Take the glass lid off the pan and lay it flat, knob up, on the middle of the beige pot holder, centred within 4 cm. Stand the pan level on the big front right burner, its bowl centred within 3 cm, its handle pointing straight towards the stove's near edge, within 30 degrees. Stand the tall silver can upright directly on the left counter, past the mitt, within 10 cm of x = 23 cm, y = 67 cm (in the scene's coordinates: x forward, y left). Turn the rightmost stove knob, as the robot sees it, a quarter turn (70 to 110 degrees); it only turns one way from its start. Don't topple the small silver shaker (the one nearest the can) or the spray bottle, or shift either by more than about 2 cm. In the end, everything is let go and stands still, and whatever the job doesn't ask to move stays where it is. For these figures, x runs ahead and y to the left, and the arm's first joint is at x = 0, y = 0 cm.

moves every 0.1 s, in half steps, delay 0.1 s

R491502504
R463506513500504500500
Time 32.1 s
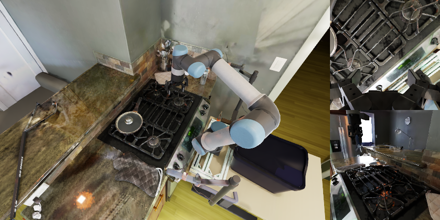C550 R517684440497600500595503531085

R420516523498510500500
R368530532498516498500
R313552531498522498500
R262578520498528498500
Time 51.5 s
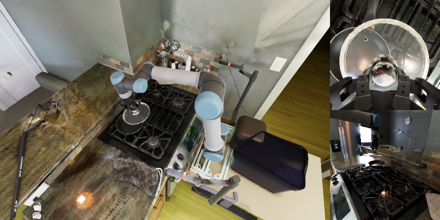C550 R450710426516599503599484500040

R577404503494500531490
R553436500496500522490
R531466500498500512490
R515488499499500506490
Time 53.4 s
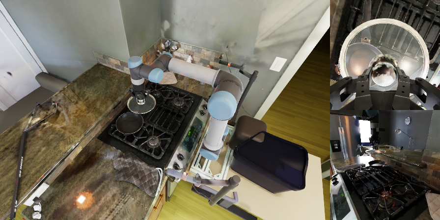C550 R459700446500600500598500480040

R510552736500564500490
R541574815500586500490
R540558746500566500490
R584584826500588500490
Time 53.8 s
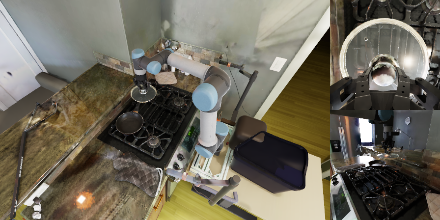C550 R461707478500600500587500451040

R573568754500570500490
R561552691500552500490
R608574747500570500490
R589558692500554500490
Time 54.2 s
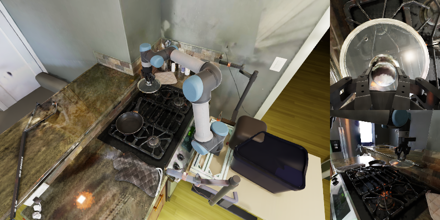C550 R468714505500600500572500431040

R652588769500578500490
R628572714500562500490
R679592754500576500490
R644572693500558500490
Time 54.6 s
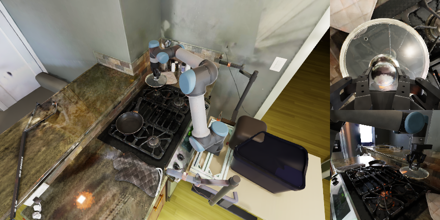C550 R485724535500600500548500412040

R680584708500566500490
R638564653500550500490
R650568651500552500490
R629558622500542500490
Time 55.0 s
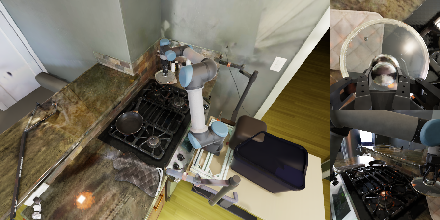C550 R503733557500600500525499403040

R597542588500532500490
R564528557500520500490
R536516533500512500490
R517508518
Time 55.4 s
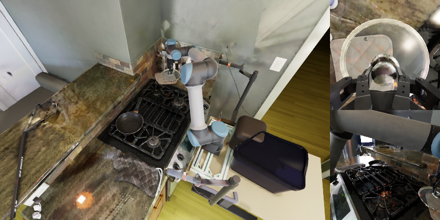C550 R514738566500600499513499401040

R508504510
R505502507
R501502504
hold
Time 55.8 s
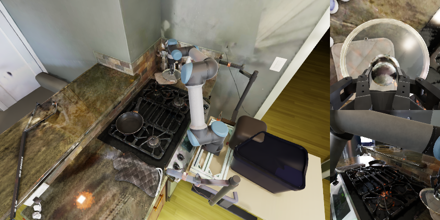C550 R515739568500600499511499401040

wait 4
R493506507
R485512513
R478518518
R473524523
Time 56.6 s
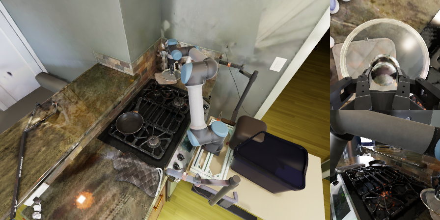C550 R515739569500600499511499401040

R471526525
R468528527
R468528527
R476522520
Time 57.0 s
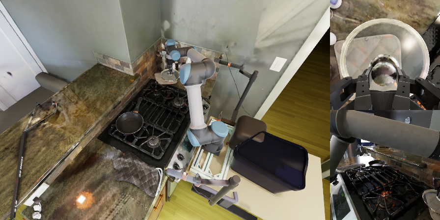C550 R512742572500600500511500401040

R476524520
R474524519
R474526521
R472526521
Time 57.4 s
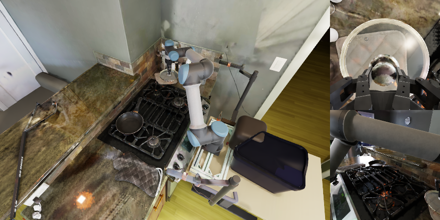C550 R508745575500600500511500401040

R474524521
R474522519
R476520518
R479520516
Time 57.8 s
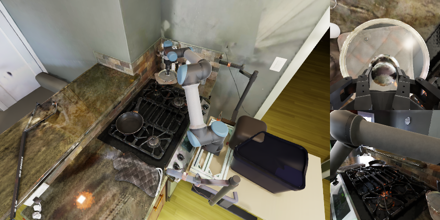C550 R506748578500600500511500401040

R481518515
R484516511
R486516508
R491516504
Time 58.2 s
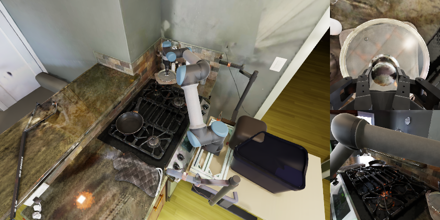C550 R504750580500600500511500401040

R494518501
R496518499
R496516497
R496516497
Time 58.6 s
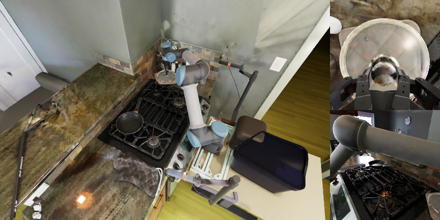C550 R503752581500600500511500401040

R499516496
R499516496
R499516496
R499516496
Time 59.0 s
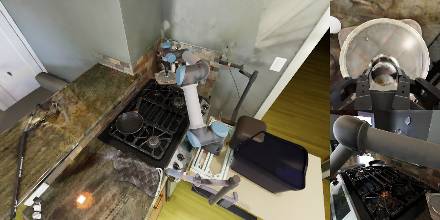C550 R503753581500600500511500401040

R499514496
R499514496
R499514496
R499514496
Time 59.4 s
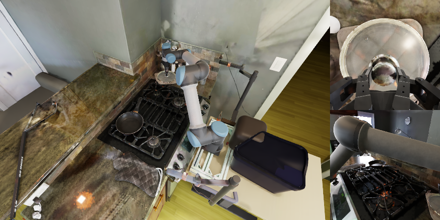C550 R503754581500600500511500401040

R499514496
R499514496
R499514496
R499514494
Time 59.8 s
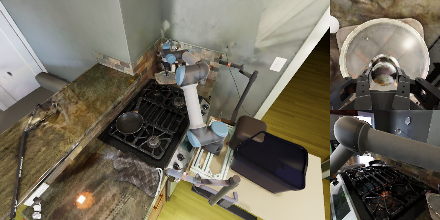C550 R503755581500600500511500401040

R499514494
R499512494
R499510496
R499508496
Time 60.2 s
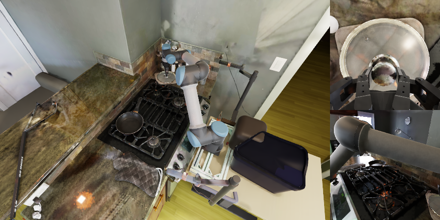C550 R503756581500600500511500401040

R499508496
R499506496
R499506496
R499504496
R498504498
hold
